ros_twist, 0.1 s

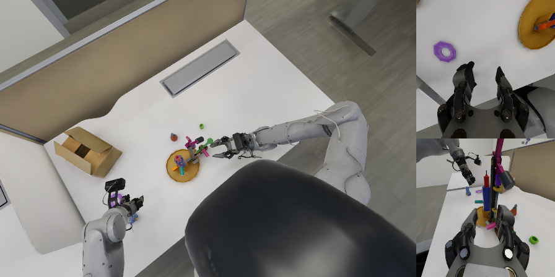R 341 -126 167, 39 92 9, 92 -39 0, 42. L 375 253 131, 28 -23 -93, -39 -91 11, 44. Camera 189 17 1007, 24 -18 -95, -61 -79 0

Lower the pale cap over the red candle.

right_twist: {linear: {x: 0.000, y: 0.000, z: 0.000}, angular: {x: 0.00, y: 0.00, z: 0.00}}
right_gripper: {position: 0.043}
left_twist: {linear: {x: -0.034, y: 0.122, z: -0.024}, angular: {x: 0.23, y: 0.37, z: 0.54}}
left_gripper: {position: 0.048}
